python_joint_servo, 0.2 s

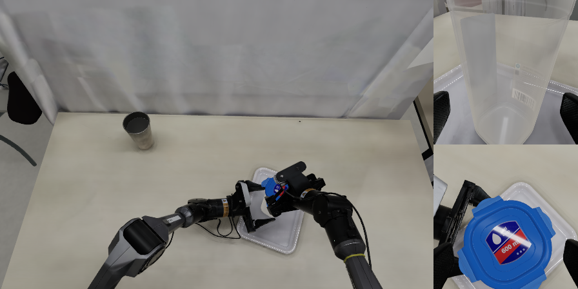R joints 5 81 -58 15 42 -32, 347 -225 195, 47 24 -85, 48 -88 2, 99. L joints -42 144 -88 53 -49 -31, 353 -195 60, 18 -95 -25, -98 -19 0, 99. Camera 64 -37 992, 47 0 -88, 1 -100 1
right.servo_j([0.086, 1.421, -1.011, 0.260, 0.725, -0.565])
right.gripper.move(0.099)
left.servo_j([-0.727, 2.517, -1.531, 0.917, -0.847, -0.536])
left.gripper.move(0.099)

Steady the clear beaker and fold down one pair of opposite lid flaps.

right.servo_j([0.048, 1.435, -1.053, 0.320, 0.788, -0.694])
left.servo_j([-0.742, 2.557, -1.601, 0.904, -0.830, -0.562])
